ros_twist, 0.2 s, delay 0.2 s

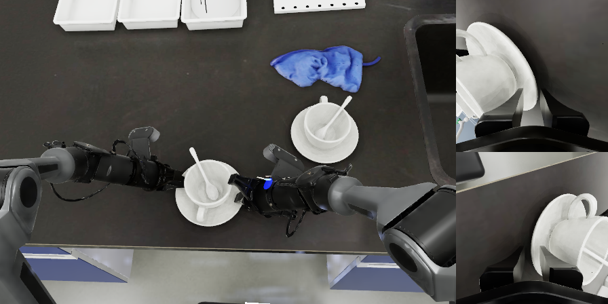R 293 35 25, 15 60 -79, 24 75 62, 21. L 331 183 29, 15 -63 -76, 23 77 -60, 21. Camera 13 -7 853, 43 9 -90, 6 -100 -7

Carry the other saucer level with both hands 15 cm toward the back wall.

right_twist: {linear: {x: -0.001, y: -0.002, z: 0.001}, angular: {x: 0.00, y: 0.00, z: 0.00}}
right_gripper: {position: 0.022}
left_twist: {linear: {x: 0.001, y: 0.003, z: -0.001}, angular: {x: 0.00, y: 0.00, z: 0.00}}
left_gripper: {position: 0.022}
